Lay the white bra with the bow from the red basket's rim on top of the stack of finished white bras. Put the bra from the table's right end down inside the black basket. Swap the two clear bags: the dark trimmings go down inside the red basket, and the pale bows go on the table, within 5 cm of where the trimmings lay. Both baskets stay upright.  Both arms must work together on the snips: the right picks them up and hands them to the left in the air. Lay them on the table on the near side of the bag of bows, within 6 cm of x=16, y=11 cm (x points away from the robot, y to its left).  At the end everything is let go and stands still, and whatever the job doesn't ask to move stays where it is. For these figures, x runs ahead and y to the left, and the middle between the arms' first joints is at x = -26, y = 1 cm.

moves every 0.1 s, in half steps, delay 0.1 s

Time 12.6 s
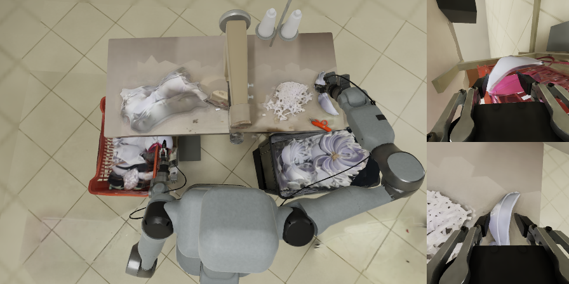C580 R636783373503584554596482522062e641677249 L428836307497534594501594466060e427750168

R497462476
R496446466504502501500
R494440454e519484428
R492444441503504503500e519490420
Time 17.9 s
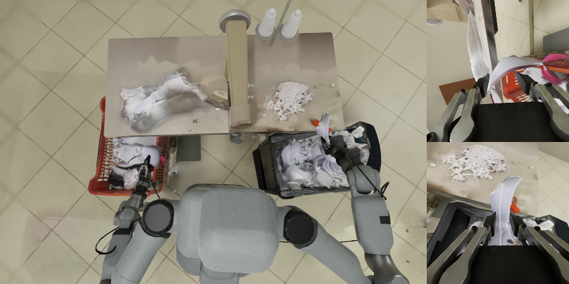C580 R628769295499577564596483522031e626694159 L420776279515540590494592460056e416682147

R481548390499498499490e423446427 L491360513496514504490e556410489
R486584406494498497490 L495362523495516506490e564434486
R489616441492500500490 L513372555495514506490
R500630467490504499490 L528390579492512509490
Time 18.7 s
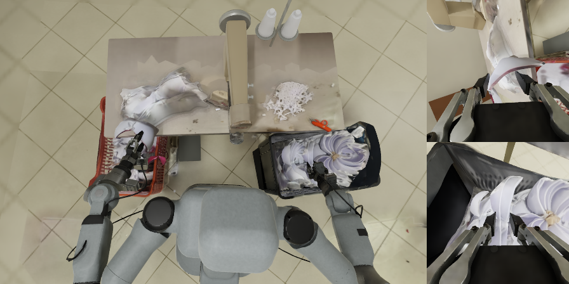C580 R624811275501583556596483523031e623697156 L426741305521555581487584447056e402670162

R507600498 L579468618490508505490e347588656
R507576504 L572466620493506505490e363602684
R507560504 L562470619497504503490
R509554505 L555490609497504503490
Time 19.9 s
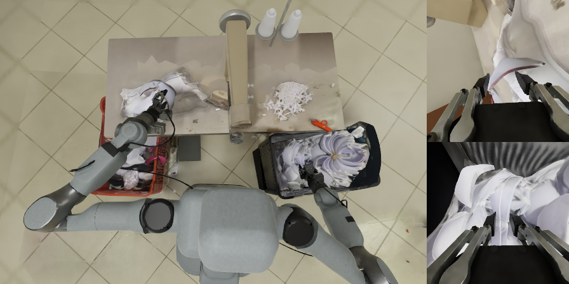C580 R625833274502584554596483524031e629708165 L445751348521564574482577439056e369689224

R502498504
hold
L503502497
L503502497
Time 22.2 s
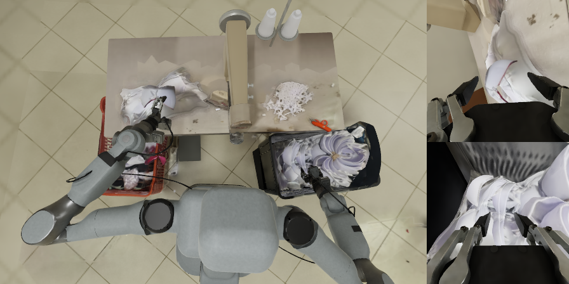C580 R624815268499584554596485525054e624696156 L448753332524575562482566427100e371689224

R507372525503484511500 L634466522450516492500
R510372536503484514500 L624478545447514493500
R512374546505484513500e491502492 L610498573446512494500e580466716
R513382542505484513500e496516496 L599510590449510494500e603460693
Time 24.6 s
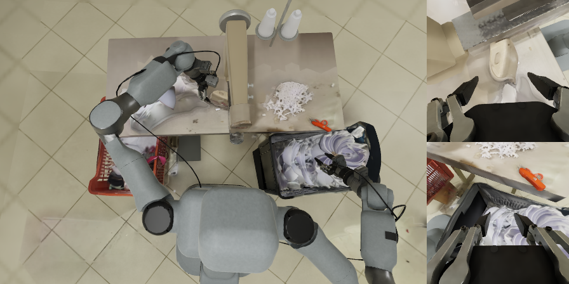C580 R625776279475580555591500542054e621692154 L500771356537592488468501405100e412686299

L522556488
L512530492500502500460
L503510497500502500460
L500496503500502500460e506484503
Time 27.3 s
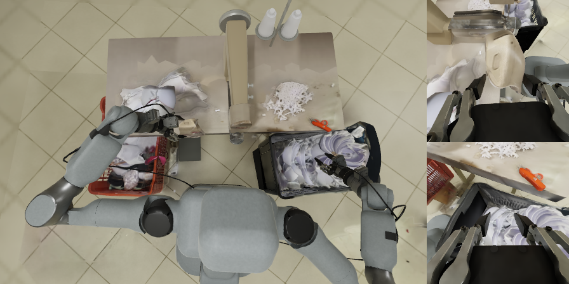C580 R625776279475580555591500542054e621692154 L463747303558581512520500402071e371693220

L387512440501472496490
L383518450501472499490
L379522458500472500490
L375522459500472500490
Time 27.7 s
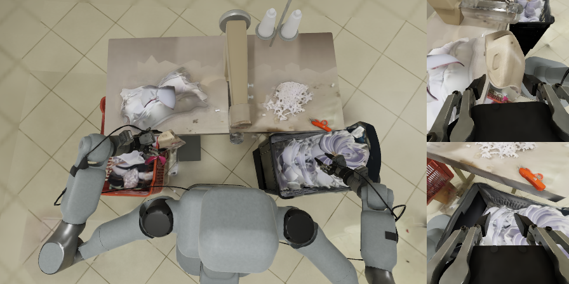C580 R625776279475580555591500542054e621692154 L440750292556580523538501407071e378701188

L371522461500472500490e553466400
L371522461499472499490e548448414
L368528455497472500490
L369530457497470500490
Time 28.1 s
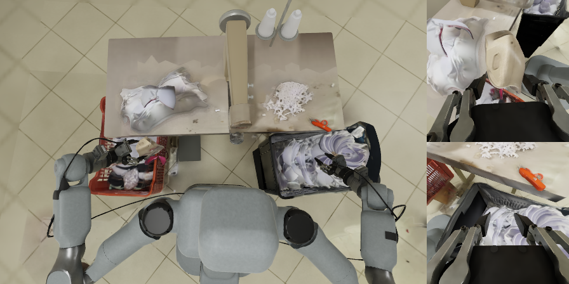C580 R625776279475580555591500542054e621692154 L415755285551579533554501416071e388697171

L378548462496470502490e532468459
L386566464494470503490e521462473
L409596466490472505490
L429614474488474508490
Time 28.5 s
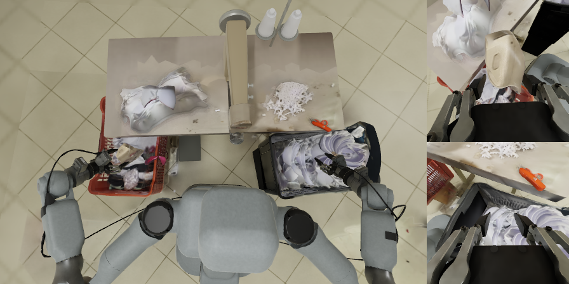C580 R625776279475580555591500542054e621692154 L392767278540582541570501429071e392694165

L460626485488478508490
L477632493488480508490
L488636495486482506490
L490636496486484506490
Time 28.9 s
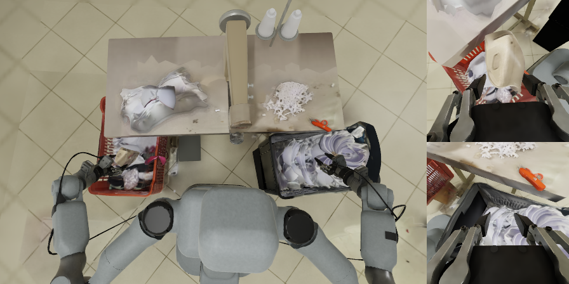C580 R625776279475580555591500542054e621692154 L384793277528588539580501441071e390696167

L492634500486484506490
L493636505487484505490
L498634520492484503490
L501634528493484502490
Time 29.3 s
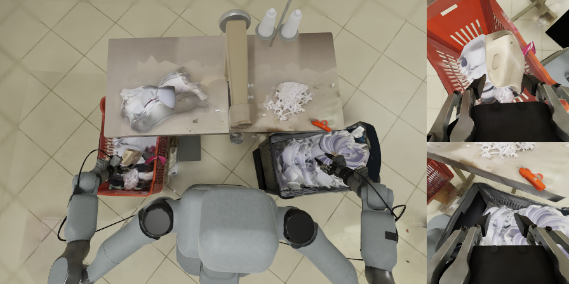C580 R625776279475580555591500542054e621692154 L382820279519591536587501451070e385704176

L506628538497484500490
L506628544499484499490
L507616536499488499490
L504604531500492500490
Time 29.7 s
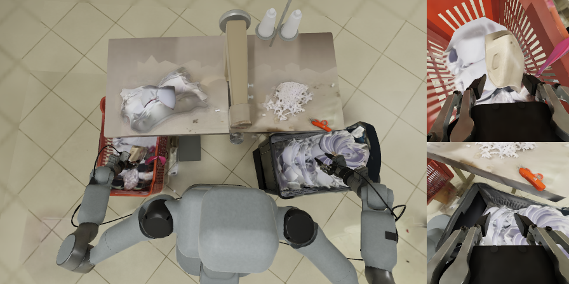C580 R625776279475580555591500542054e621692154 L383841286516592536592500460070e382716187

L502584515
L502572504e510548528
L500562500
L500556500
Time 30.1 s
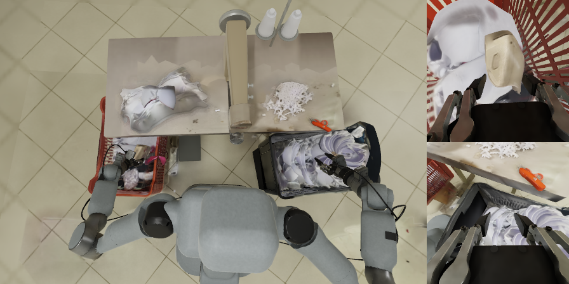C580 R625776279475580555591500542054e621692154 L383859289515592537592501462070e384728194

L501534499
L503512500
hold
hold
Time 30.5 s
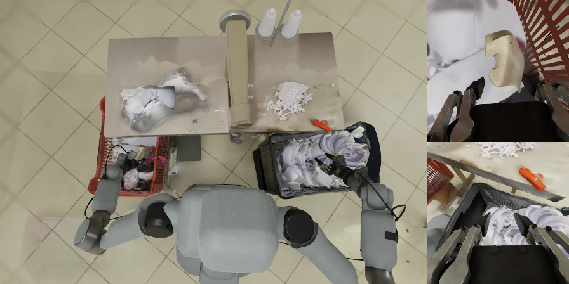C580 R625776279475580555591500542054e622692155 L383863289514592537593500462070e385732196

hold
R512496514500490500500 L501500501500500500532
R523492529500482500500 L501500501500500500532
R546484553500468497500 L501500499500500500528
R557482565498460496500 L501502499500500500511
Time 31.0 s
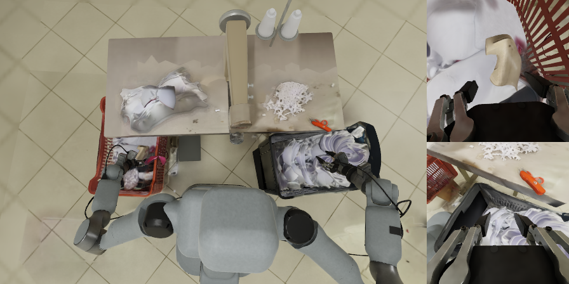C580 R627775284466580550584501555054e630692164 L383863289514592537593501462099e385731195

R575478581500452494500 L498480493
R581478587498448496500 L497458489
R582478585497452494500 L491432483
R577480578500458494500 L492418479
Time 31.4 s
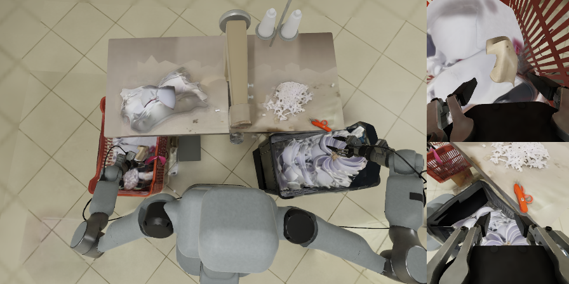C580 R639770299452582533557501582054e644691191 L382856287515592537593500463100e384726192

R562484562500470497500 L483426460493496502500
R549488547500478497500 L478438444489490503500
R528492526500490497500 L471466431485486505500
R513496512 L469488421483484504500
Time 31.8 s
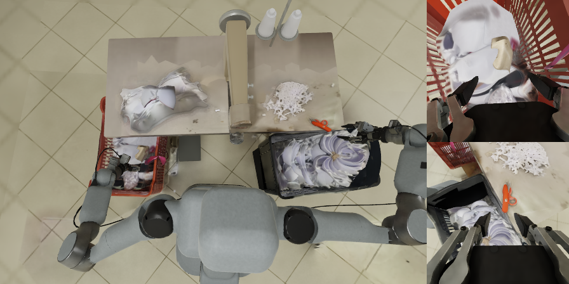C580 R648768308449582524542500591054e648691212 L379845279511594532594500467100e382716186

R504498501 L468506417480480504500
L464510418479480505500
L466512421480480504500e497474494
L465512420480480504500e492468500
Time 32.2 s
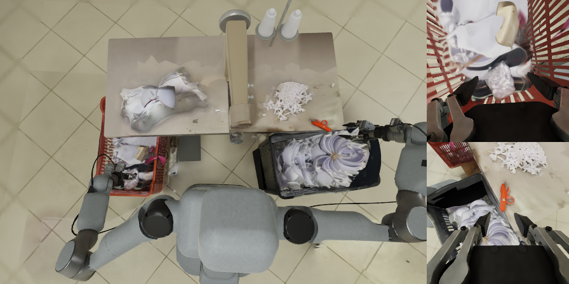C580 R649768308449583524542500591054e648691214 L372846263505598520598499481100e383711181

L467512427482484505500
L473510440485488505500
L484504470493492502500e492484509
L494500489e491484510
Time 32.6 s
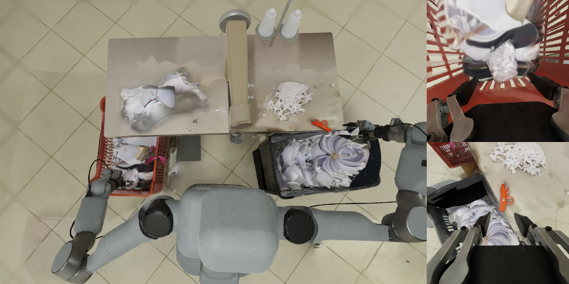C580 R649768308449583524542500591054e648691214 L367848250501600510600500492100e383708181

L496500496
hold
hold
hold
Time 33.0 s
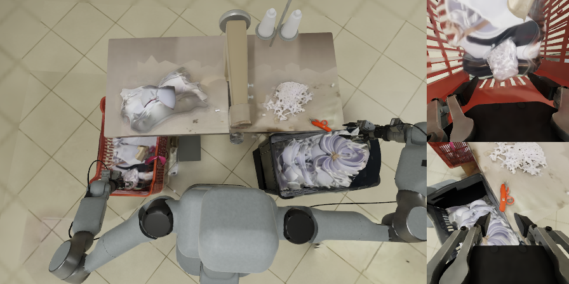C580 R649768308449583524542500591054e648691214 L366848249501600509600500492100e382707182

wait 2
R489520506 L501518499
R476542511 L501534499500496500500
R464562510499496501500 L504552498
R459568509 L504562504500494500500e488528540
R464560507 L504566501e485528546
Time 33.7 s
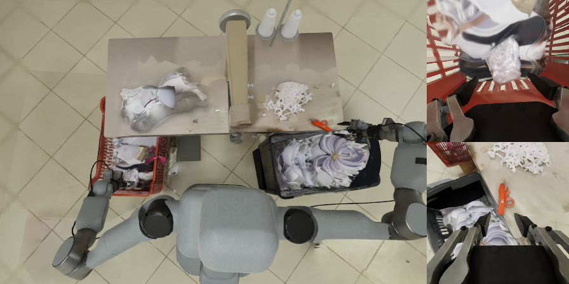C580 R644777312449582525541498591054e648691216 L367857250501600510600500496100e381712185

R466552504 L499560501
R479530502497500500460 L500554500
R490514496497500500460 L502548504
R497506497499500501460 L503528503500498500460e498516520
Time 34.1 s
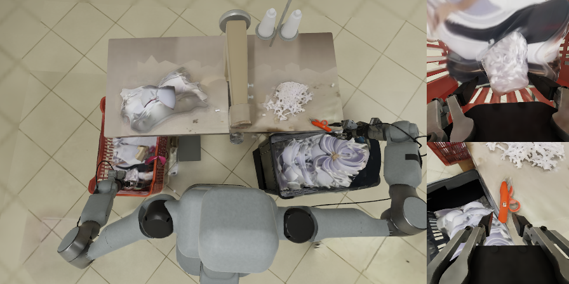C580 R640783313449583524541500591026e648692218 L367868250500600509600500495100e380717191

R499504499500500500474 L503508503500498500460e491494519
R500504497500500500478 L499496501500502500460
R498504496500500500478 L500496500500502500460
R498504496500500500479 L503498497499500499460
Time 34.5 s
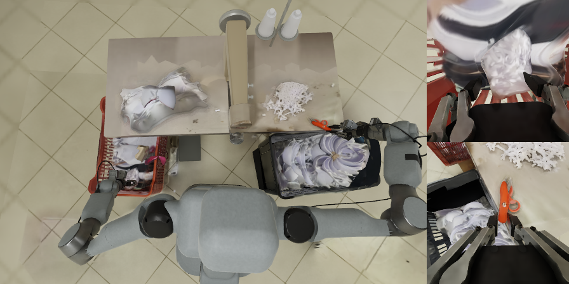C580 R640783313449582524541499591022e648692218 L367869250500600509600500496081e380718193

R500504497 L504498501500500500460
R500504497 L503498503
R500504497 L503500503
R500504497
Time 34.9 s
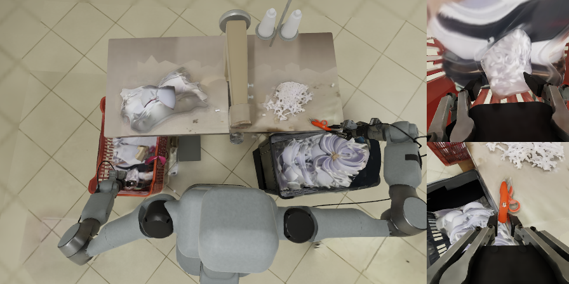C580 R640783313449582524541499591022e648692218 L367868250500600509600501496081e379717193

R500504497
R500504497
R500504497
R498482496497498500490 L502474504
R497460494 L502450507
R464442489503490500490 L499418513
R432436479504484501490 L501400514e476402508
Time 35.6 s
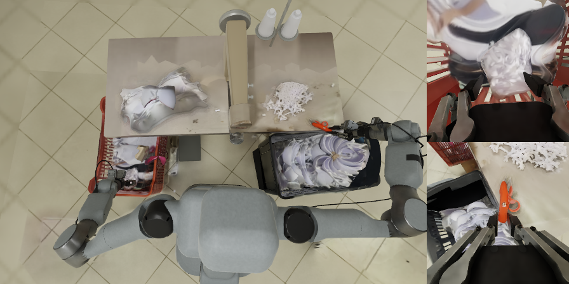C580 R638778310449583521539501592022e648691215 L367860251500600509600500497081e378709192

R398454464503480503490 L507388522501506499490e480394504
R383470456504480501490 L514386523504512498490
R380482442503480500490 L525382529508522497490
R381482435503482500490 L534378537514528497490e520430451
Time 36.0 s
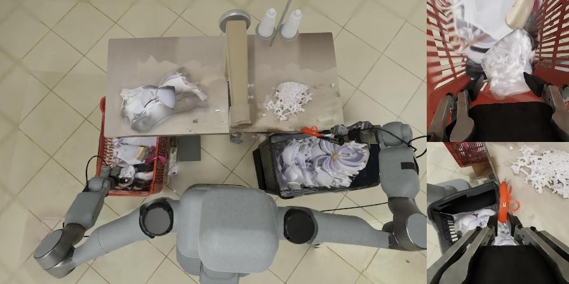C580 R618773300446583514527501596022e647691204 L370837256503599512599499488081e377692189

R388486427504484501490 L543378547518534495490
R391488420503486503490 L548378549520538493490
R395492416501488501490 L549378550521538495490
R395496413500488500490 L548378549521538495490e541492437
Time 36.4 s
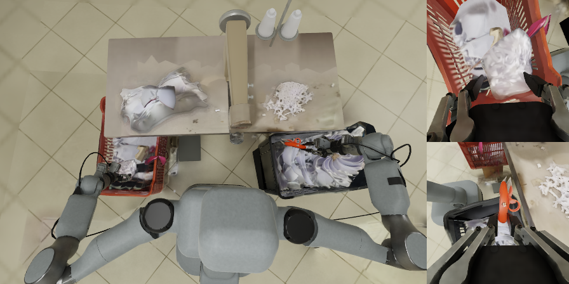C580 R597771285445583510519500598022e644691191 L379813265512597523593498463081e382682179

R387496422501486501490 L556380543520536493490e544510434
R379496434501482501490 L560378547521532492490
R377496453500480500490 L570380539521532489490
R378496468500480500490 L571384529519530488490e533526457
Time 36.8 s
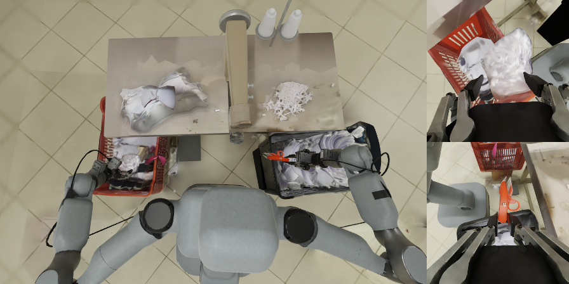C580 R575771272444583505509500600022e643691186 L392789273525592531580498441081e389682168

R403496482501482501490 L573388523518528486490e533546457
R427496485501486501490 L578386530521526486490
R464498495500494500490 L587396536518530489490
R484498497 L594408539514530491490
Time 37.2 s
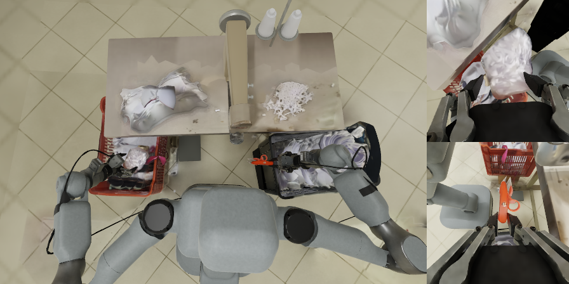C580 R561771269444583500500500600022e645691192 L408768277540585535567498426081e392687165

L607430554511532494490e460532544
L611448563507532498490e442530569
L617464571503532500490
L617478574501530501490
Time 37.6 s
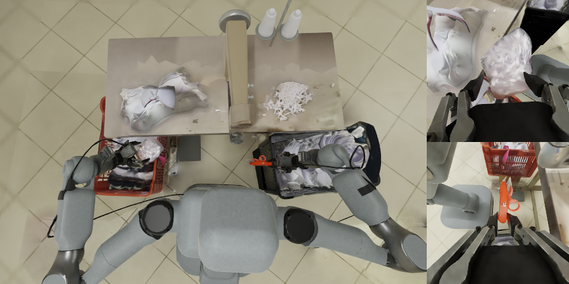C580 R561771269444583500500500600022e645691192 L429757289550582529550500413081e383690178

L618486575501530501490
L618486572500530503490
L617486574500528503490
L613486578500528503490
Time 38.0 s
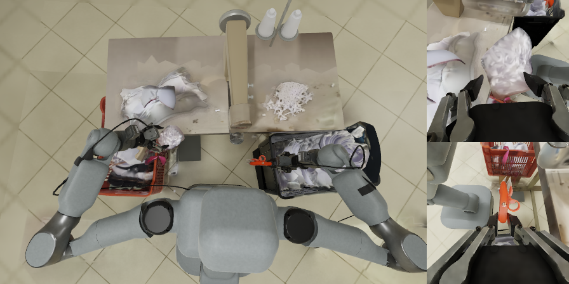C580 R560771269444583500500500600022e645691192 L453754303553583518532501405081e372691210

L606492583499530504490
L602496590499530507490
L593502600501530511490
L586506608501532514490
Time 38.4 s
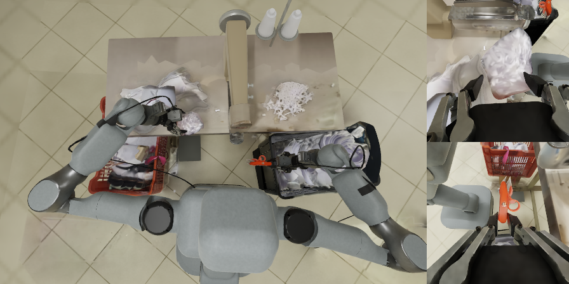C580 R560771269444583500500500600022e645691192 L474754320551586506510501400081e374689248

L575512617501532517490
L567518623501532520490
L560522625501532520490
L557524625502530521490e638448634
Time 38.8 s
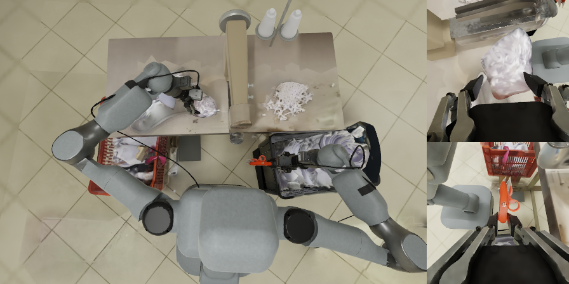C580 R560771269444583500500500600022e645691192 L488757342540592495483501401081e393684281

L545534605503522524490e631450603
L530540589506514527490
L520544567507508522490
L519544550505506518490
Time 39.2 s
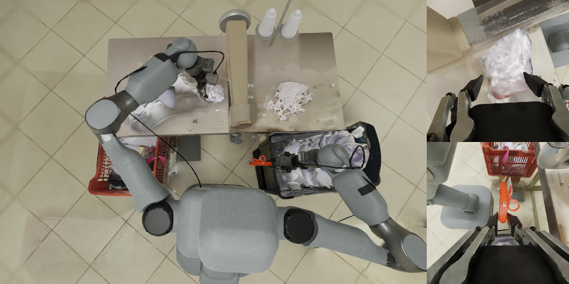C580 R560771269444583500500500600022e645691192 L496764360523597494470501404081e416677300

L515544540504506520490e578486533
L516544539504506520490e581484530
L519540536506502517490
L524536530506496511490
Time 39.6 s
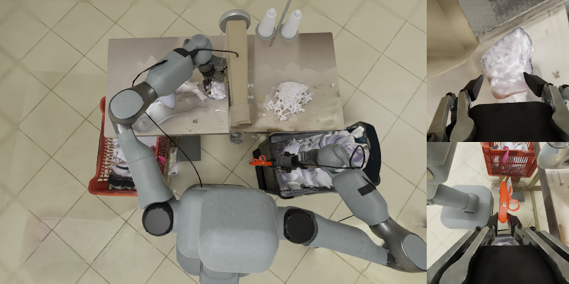C580 R560771269444583500500500600022e645691192 L497773366510599495467499406081e428677305

L529530513504490504490
L500500500500500500490
L500500500500500500490
L504494504
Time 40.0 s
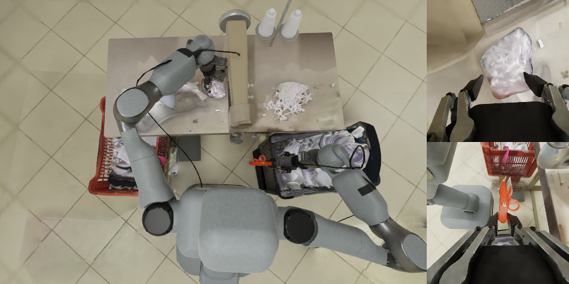C580 R560771269444583500500500600022e645691192 L496774368509600497470499405081e431677306

L506502505
L503502500
L503502500
L504504498498498493507
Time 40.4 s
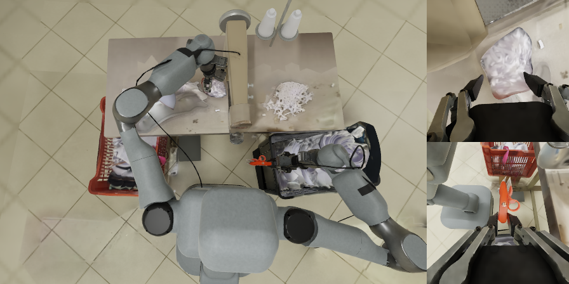C580 R560771269444583500500500600022e645691192 L497774369508600498471500404081e430677306

L506506497497496486500
L506506497496496483500
L504504496495496485500e480506492
L505506494494496483500e481506494
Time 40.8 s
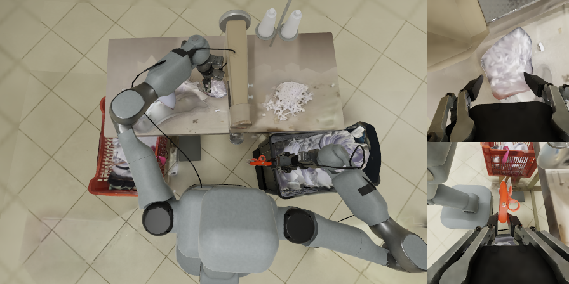C580 R560771269444583500500500600022e645691192 L498776368518598495474500403082e427679305

L501506499495496485500
L499502501498498490500
hold
hold
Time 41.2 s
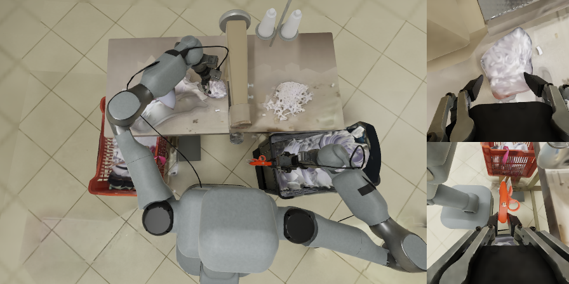C580 R560771269444583500500500600022e645691192 L498776368525597493475500403082e424681304

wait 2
L503504500
L504508501
L506510500
L504506501
L506506500
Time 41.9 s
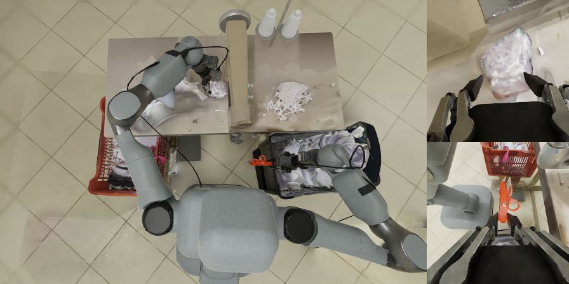C580 R560771269444583500500500600022e645691192 L498778368525596493475500403082e424681305

L506506500
L507508498
L506506500
L507506498
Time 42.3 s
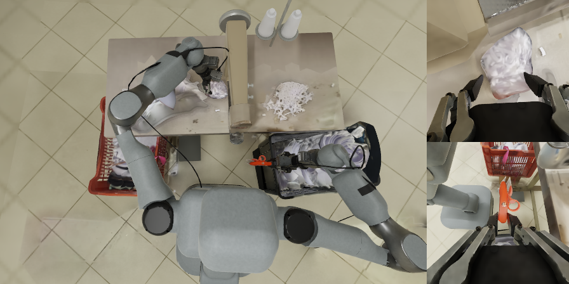C580 R560771269444583500500500600022e645691192 L499779368525596493475500403082e425682305

L508506497e507490501
L510508495e507490501
L510508492
L511506491
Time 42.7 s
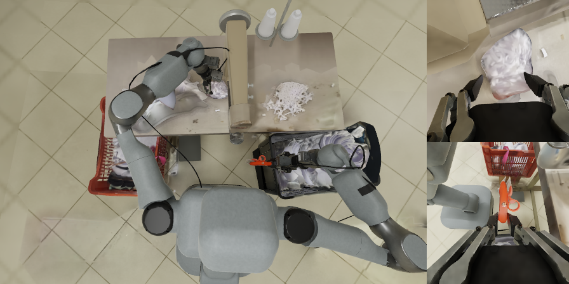C580 R560771269444583500500500600022e645691192 L500779368526596494476500403082e426681305

L512506490500500500507
L515506487
L515506484
L516506485
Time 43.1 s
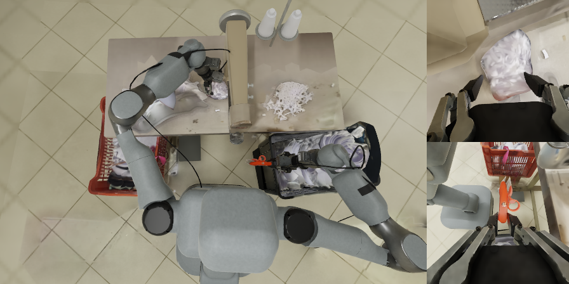C580 R560771269444583500500500600022e645691192 L502780367526596494476501403082e426681305

L508504491
L504504493
L503504494
L503504494
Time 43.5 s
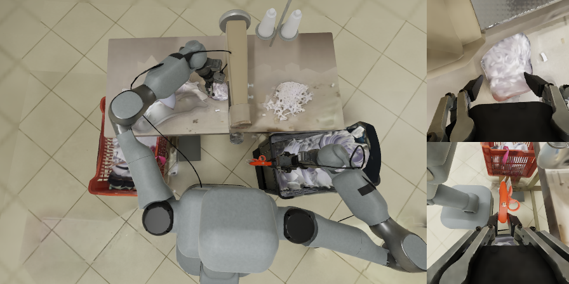C580 R560771269444583500500500600022e645691192 L502780366526596494476501403082e426681305

L503504494
L503504494
L501502496
L503502497
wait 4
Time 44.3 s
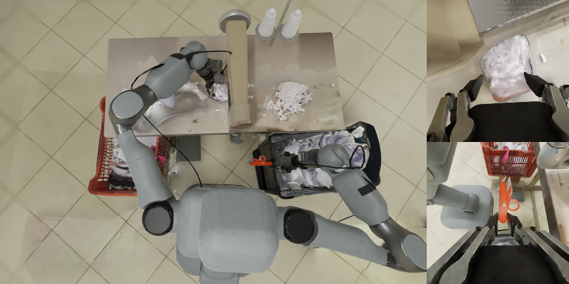C580 R560771269444583500500500600022e645691192 L503780366526596494476500403082e426681305

L497500500501500501518
L499500501501500501518
L499498501500500500514
L497498506500500500505
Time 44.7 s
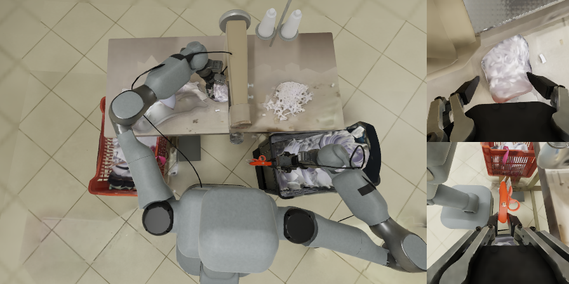C580 R560771269444583500500500600022e645691192 L503781365525597493475500403100e426681305

L499498504
hold
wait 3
L494476500500498497500
L490452499498496493500
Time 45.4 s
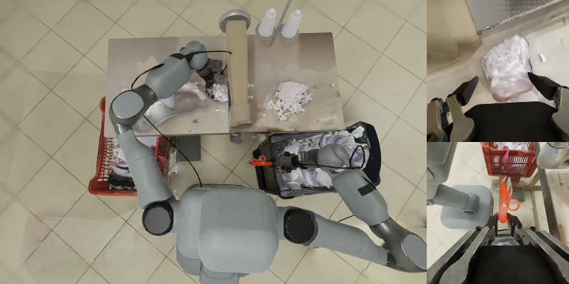C580 R560771269444583500500500600022e645691192 L502780365526596493476500403100e424680304

L480422490498494487500
L472410480499494483500
L464436438498492479495
L458468400497490476495
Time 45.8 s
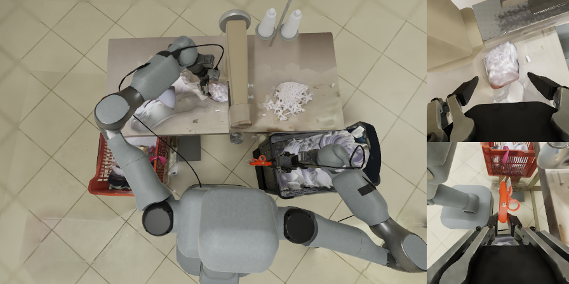C580 R560771269444583500500500600022e645691192 L497765361537593495481502402099e411677296

L454496369495492476490
L459500363495492476493
L465504363495494476490
L465506360496494478493
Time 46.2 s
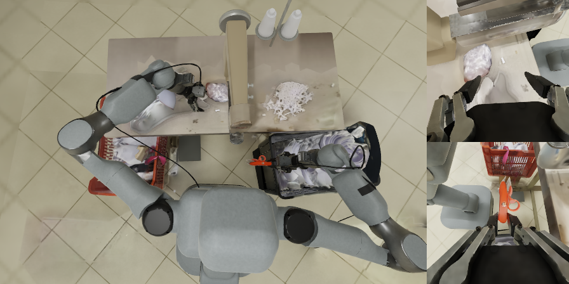C580 R560771269444583500500500600022e645691192 L489765340550586495488502401090e390680279

L475508358495498479489
L483510355493500480492
L497512357495504482489
L502512358498508485492
